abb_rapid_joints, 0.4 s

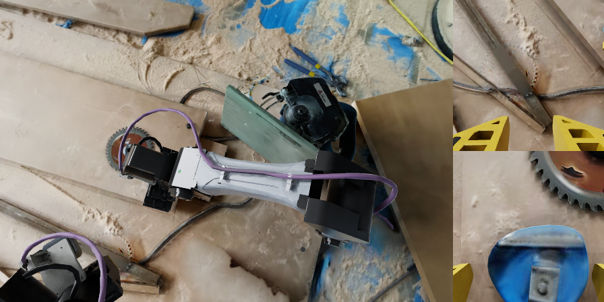R joints 37 106 76 -34 -1 0, 348 53 68, 33 27 -90, 61 -79 -1, 86. L joints 9 65 66 -68 6 12, 246 233 205, 40 -3 -91, -8 -100 0, 29. Camera 152 1 769, 21 -16 -96, -62 -78 0
T_ROB_R: MoveAbsJ [37.0,105.8,75.6,-34.3,-0.9,-0.3], vmax, fine, tool0;
T_ROB_R: g_MoveTo 85.6;
T_ROB_L: MoveAbsJ [9.4,65.1,66.3,-67.8,5.5,12.5], vmax, fine, tool0;
T_ROB_L: g_MoveTo 28.5;

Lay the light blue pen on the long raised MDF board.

T_ROB_R: MoveAbsJ [37.0,105.4,77.2,-36.5,-0.8,0.0], vmax, fine, tool0;
T_ROB_R: g_MoveTo 86.2;
T_ROB_L: g_MoveTo 27.9;
